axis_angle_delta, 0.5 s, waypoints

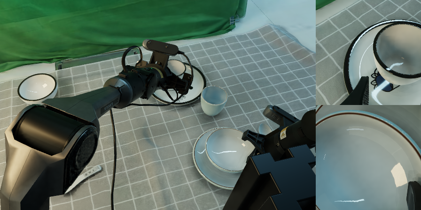R 167 -201 45, 24 27 -93, -59 -72 -36, 6. L 442 -63 106, 61 -49 -63, -63 -78 0, 99. Camera -92 109 661, 61 -16 -77, -26 -97 0

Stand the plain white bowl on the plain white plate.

right position: 0.0 0.0 0.0; gripper: 0.0
left position: 0.4 0.3 0.0; rotation: 0.81 0.44 0.39 0.6; gripper: 9.9
